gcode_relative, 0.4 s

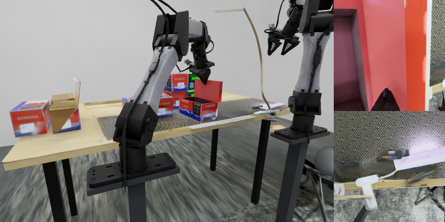R 276 -484 302, 46 -1 -89, -1 -100 1, 94. L 359 -122 162, 26 -39 -88, 2 -91 41, 0. Camera -389 383 254, 89 -37 -26, -38 -92 0

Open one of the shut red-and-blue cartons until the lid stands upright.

T2 G91 G1 X0.2 Y-0.4 Z0.5
